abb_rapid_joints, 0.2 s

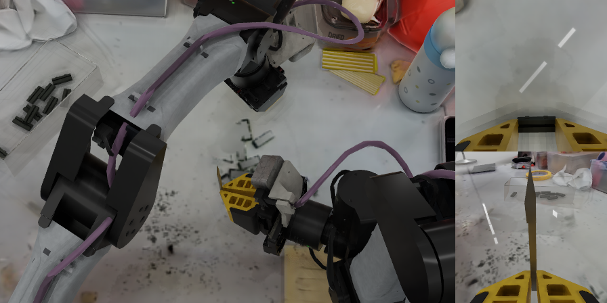R joints 11 111 13 80 -52 -13, 275 -46 69, 43 88 -19, 90 -44 -3, 4. L joints -34 150 132 -57 5 16, 460 -93 14, 17 -22 -96, -77 -64 1, 27. Camera -2 0 866, 39 -5 -92, -3 -100 4
T_ROB_R: MoveAbsJ [10.9,111.3,12.6,80.5,-52.0,-13.2], vmax, fine, tool0;
T_ROB_R: g_MoveTo 3.6;
T_ROB_L: MoveAbsJ [-33.6,150.1,132.5,-57.1,4.8,15.5], vmax, fine, tool0;
T_ROB_L: g_MoveTo 26.9;

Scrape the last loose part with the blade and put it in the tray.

T_ROB_R: g_MoveTo 0.0;
T_ROB_L: MoveAbsJ [-31.7,142.5,125.2,-58.7,9.1,23.5], vmax, fine, tool0;
T_ROB_L: g_MoveTo 0.0;
